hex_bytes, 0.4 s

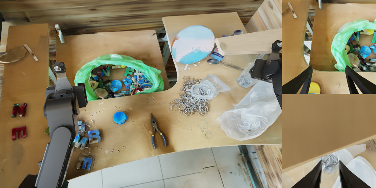R 511 617 414, 12 86 50, 97 1 -24, 31. L -172 600 291, -14 73 67, 98 0 20, 60. Camera 750, 9 90 43, 100 -10 0

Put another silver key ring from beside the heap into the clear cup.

80C7F87EE8058037FAB41800800800800800800665
